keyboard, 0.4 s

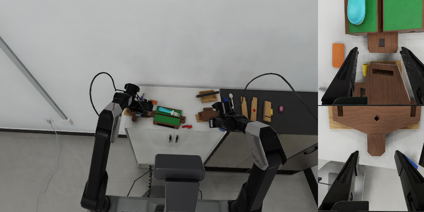R 307 867 478, -5 87 49, 100 1 8, 49. L -52 878 557, 63 76 17, -21 38 -90, 56. Camera 927, 0 83 56, 100 0 0

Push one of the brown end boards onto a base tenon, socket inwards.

L> d5 f11 w1
